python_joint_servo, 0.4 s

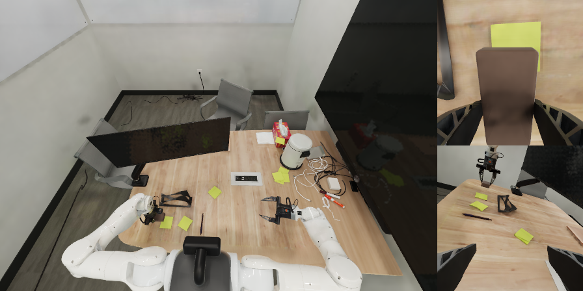R joints -72 8 43 -93 64 -43 61, 341 -292 231, 24 90 -36, 94 -11 34, 79. L joints 59 -3 -39 -112 4 22 -68, 307 379 80, 3 0 -100, -100 3 -3, 49. Camera -68 -68 1246, 65 4 -76, 6 -100 -1
right.servo_j([-1.258, 0.138, 0.750, -1.625, 1.111, -0.757, 1.057])
right.gripper.move(0.079)
left.servo_j([1.037, -0.048, -0.678, -1.950, 0.062, 0.383, -1.183])
left.gripper.move(0.049)

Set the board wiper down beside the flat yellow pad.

right.gripper.move(0.080)
left.servo_j([1.074, -0.046, -0.634, -1.886, 0.204, 0.421, -1.177])
left.gripper.move(0.005)
